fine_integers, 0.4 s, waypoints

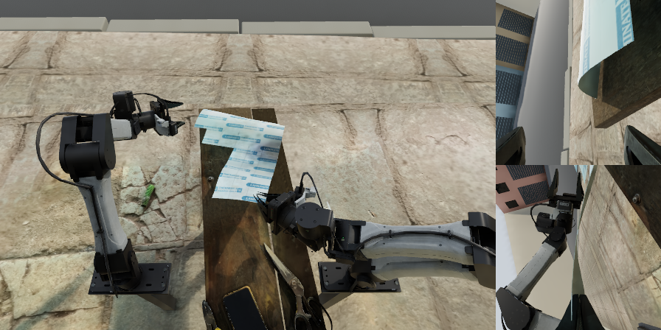R 160 -36 181, 68 70 -23, -31 -1 -95, 1. L 520 220 85, 49 -83 -27, -47 1 -88, 66. Camera -180 -7 873, 53 0 -85, -1 -100 0
15985,-3567,18070,-16021,8695,-3934,125,51994,21961,8528,-11100,21836,-18502,6608

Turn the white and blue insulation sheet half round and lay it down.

15983,-3580,18068,-16013,8697,-3931,0,53651,20565,7726,-8845,22214,-17873,6610
